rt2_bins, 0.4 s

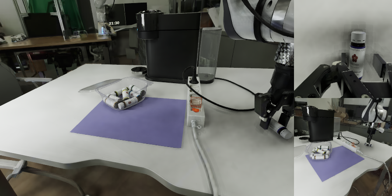R 525 -447 17, -2 2 -100, -39 92 2, 49. Camera 74 -239 306, 84 28 -46, 30 -95 -5

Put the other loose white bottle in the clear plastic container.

0 128 128 129 128 128 126 228
